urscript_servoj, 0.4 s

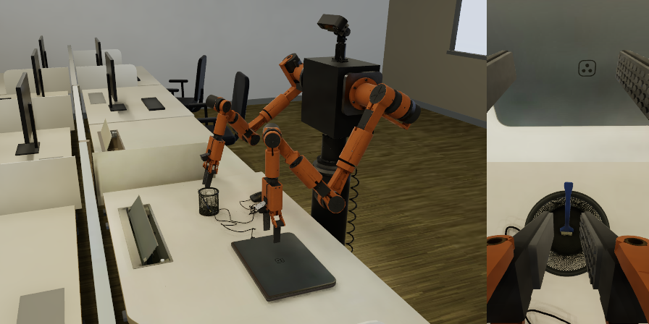R joints 146 -97 -112 -78 12 117 22, 519 -116 137, 27 2 -96, 9 -100 0, 21. L joints -119 -88 103 -110 -14 138 -20, 450 399 143, -2 -1 -100, -1 -100 1, 73. Camera 989 1615 880, -32 -88 -34, -94 34 0
servoj([2.5505, -1.6874, -1.9576, -1.3632, 0.2105, 2.0454, 0.3838]) # right
rq_move(182) # right
servoj([-2.0723, -1.5274, 1.7990, -1.9251, -0.2425, 2.4101, -0.3507]) # left
rq_move(0) # left

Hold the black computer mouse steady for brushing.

servoj([2.5407, -1.6866, -1.9621, -1.3703, 0.2066, 2.0433, 0.3877]) # right
rq_move(178) # right
servoj([-2.0725, -1.5296, 1.8018, -1.9199, -0.2409, 2.4054, -0.3519]) # left
